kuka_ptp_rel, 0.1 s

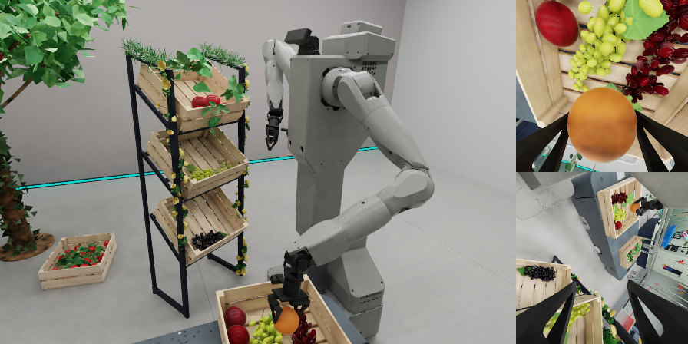R joints -4 -117 66 157 49 -11 1, 179 -211 1044, 37 57 -73, 27 68 68, 71. L joints -11 51 -16 -84 -40 13 51, 404 525 668, 20 11 -97, -97 -9 -21, 81. Camera 750 1244 1466, -31 -89 -34, -95 33 0

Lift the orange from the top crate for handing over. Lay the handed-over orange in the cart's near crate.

R: PTP_REL {A1 1.08, A2 2.75, A3 -0.08, A4 -0.44, A5 2.83, A6 -4.36, A7 4.41}
R: GRIP(71.8)
L: PTP_REL {A1 -0.45, A2 0.03, A3 0.38, A4 -0.68, A5 0.06, A6 -0.08, A7 -0.39}
L: GRIP(66.3)
